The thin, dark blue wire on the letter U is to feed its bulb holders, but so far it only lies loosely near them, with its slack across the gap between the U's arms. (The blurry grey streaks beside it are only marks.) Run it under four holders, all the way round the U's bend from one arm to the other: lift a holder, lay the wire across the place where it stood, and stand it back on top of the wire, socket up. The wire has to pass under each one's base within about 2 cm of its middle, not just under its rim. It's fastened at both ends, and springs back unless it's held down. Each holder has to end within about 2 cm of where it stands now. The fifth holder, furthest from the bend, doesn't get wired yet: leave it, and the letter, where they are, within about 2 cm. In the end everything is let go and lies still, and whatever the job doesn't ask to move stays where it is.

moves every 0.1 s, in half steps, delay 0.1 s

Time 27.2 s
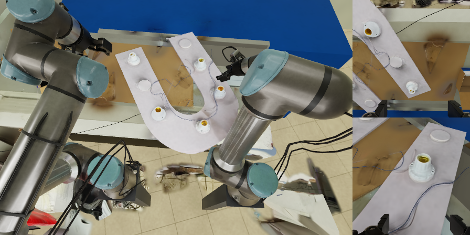C563 R567714430455579542565497576088 L434632381504588547400501506087

R492510499497504504500
R494506499
R496502499
hold
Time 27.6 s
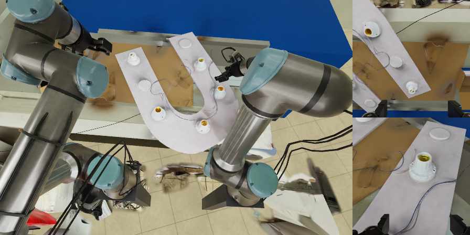C563 R565715430455579542567500574088 L434632381504588547400501506087

L503498504
L514496514496498497500
L530490530493496495500
L549486553487494490500
L573482576482492485500
